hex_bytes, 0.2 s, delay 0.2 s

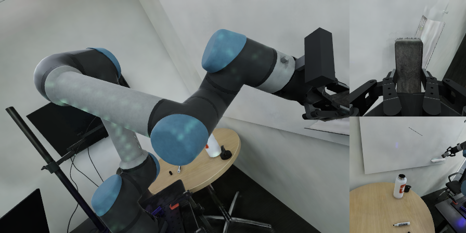R 283 205 352, 66 74 11, -62 62 -49, 41. Camera 546, -10 18 98, 87 50 0

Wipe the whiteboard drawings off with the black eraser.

84281685B78C806888F7F
